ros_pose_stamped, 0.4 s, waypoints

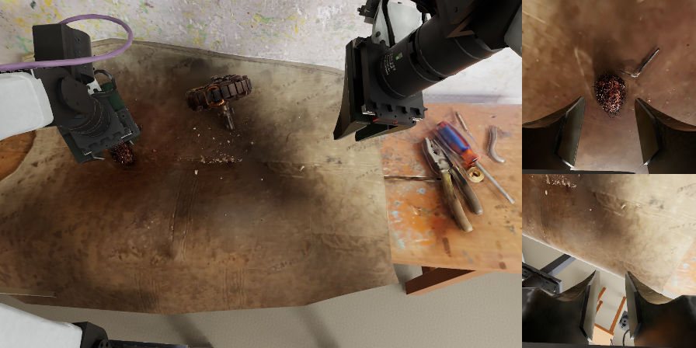R 317 -97 183, 26 39 -89, 17 -92 -35, 29. L 361 309 50, 42 29 -86, 56 -83 0, 58. Camera 54 -6 550, 46 6 -89, 6 -100 -4
right_pose: {position: {x: 0.3166, y: -0.0970, z: 0.1829}, orientation: {x: -0.969, y: -0.059, z: -0.143, w: 0.192}}
right_gripper: {position: 0.0294}
left_pose: {position: {x: 0.3608, y: 0.3091, z: 0.0499}, orientation: {x: -0.922, y: -0.282, z: -0.251, w: 0.079}}
left_gripper: {position: 0.0578}

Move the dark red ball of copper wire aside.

right_gripper: {position: 0.0292}
left_pose: {position: {x: 0.3666, y: 0.3141, z: 0.0262}, orientation: {x: -0.917, y: -0.294, z: -0.256, w: 0.084}}
left_gripper: {position: 0.0574}
